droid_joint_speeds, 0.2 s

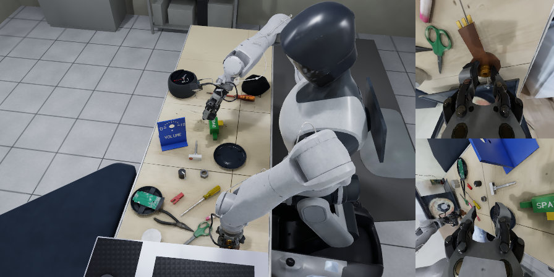R joints 35 -32 -25 -120 83 37 7, 429 -83 176, 41 57 -71, -16 -73 -67, 40. L joints -81 -57 112 -123 54 -31 7, 269 410 72, 0 2 -100, -97 23 0, 24. Camera 291 835 1122, 9 -64 -76, -99 -15 1

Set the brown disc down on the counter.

[0.00, 0.01, 0.00, 0.00, 0.00, -0.01, 0.00, 0.67, 0.14, 0.07, -0.01, 0.04, 0.00, 0.07, -0.09, 1.00]
